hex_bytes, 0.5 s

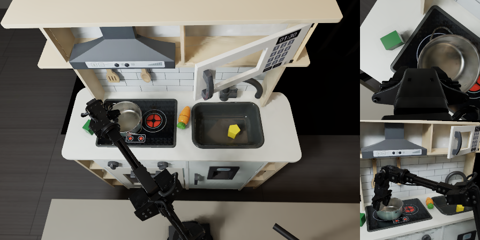R -256 655 332, -15 96 23, 83 -1 56, 36. Camera 736, -3 89 46, 100 4 0

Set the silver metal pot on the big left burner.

7F07F890C7FD7F38024F6
